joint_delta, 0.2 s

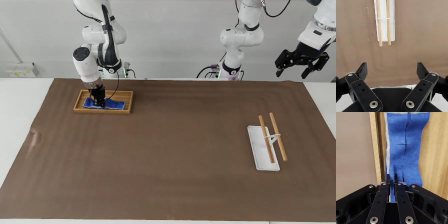R joints -1 -18 3 -158 2 140 95, 383 -392 30, 1 1 -100, -100 7 -1, 9. L joints -2 -4 -1 -87 -1 83 5, 523 413 383, -2 -1 -100, -8 -100 1, 89. Camera 1057 -42 879, -59 1 -80, 0 100 1

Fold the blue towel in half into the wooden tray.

R501493500495500498498491
